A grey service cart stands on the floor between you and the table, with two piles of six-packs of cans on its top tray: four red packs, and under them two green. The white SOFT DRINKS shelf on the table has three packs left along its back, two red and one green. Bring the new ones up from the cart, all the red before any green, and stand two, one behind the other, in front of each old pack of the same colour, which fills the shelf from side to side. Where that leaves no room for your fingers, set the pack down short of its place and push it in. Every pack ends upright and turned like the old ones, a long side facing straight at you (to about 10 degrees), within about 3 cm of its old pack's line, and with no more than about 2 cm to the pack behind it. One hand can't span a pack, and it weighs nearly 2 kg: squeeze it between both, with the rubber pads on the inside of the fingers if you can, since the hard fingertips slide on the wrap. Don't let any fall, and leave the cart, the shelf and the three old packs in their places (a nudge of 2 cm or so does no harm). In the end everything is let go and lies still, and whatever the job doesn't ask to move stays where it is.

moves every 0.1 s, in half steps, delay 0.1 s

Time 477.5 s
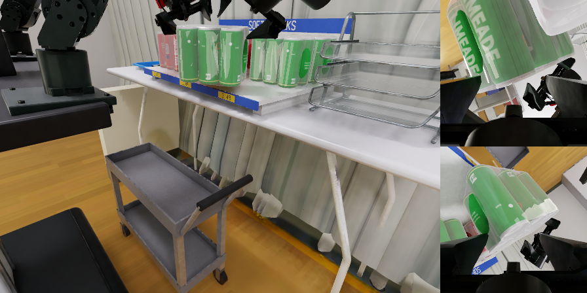C527 R508504409446551567418449473087 L484503430547543423587462532086

R438438569519500548500 L556412497500506449500
R435438564520500546500 L557410495501508447500
R436438561518500545500 L557410495501506447500
R435440556516500545500 L557412495503506447500
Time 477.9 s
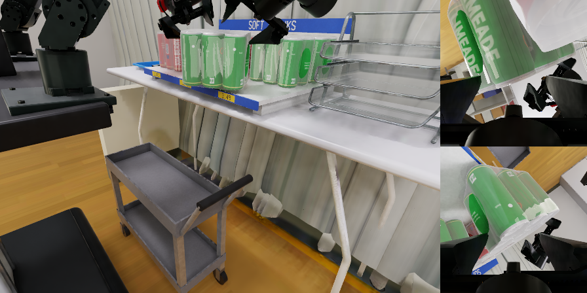C527 R510507412444551566419449471087 L486506432549543424586462534086

R437442548514500543500 L555414493504506450500
R439442539511502540500 L554418490504506451500
R442444533509502537500 L553422492503504453500
R447448530508500535500 L553424492505502456500
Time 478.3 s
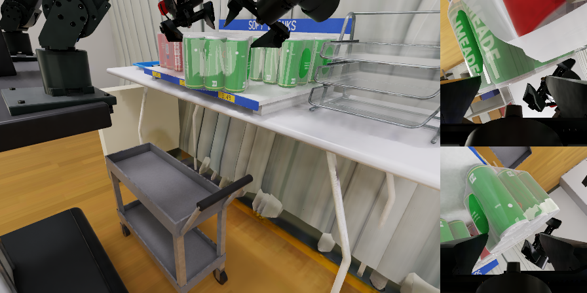C527 R512509413444551566419450470087 L487508432550544425585462535086

R456456522507500532500 L553434492506500460500
R459462517505500532500 L551440494507498463500
R457460516505502532500 L549438493505500464500
R457464514501502529500 L546444497508500467500
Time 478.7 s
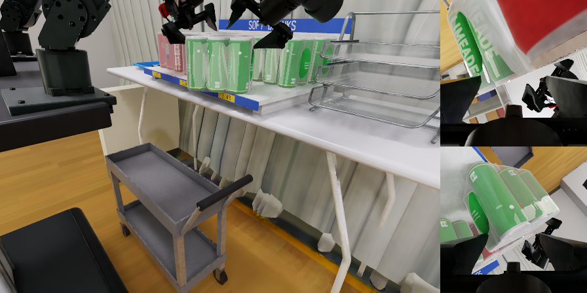C527 R513510412444552565419450470087 L488509432553543426584461537086

R462468513500500527500 L544450496508498469500
R465472510500500525500 L544454498510498469500
R465476508498500524500 L543456500509498471500
R468478507498500524500 L541462502511496474500
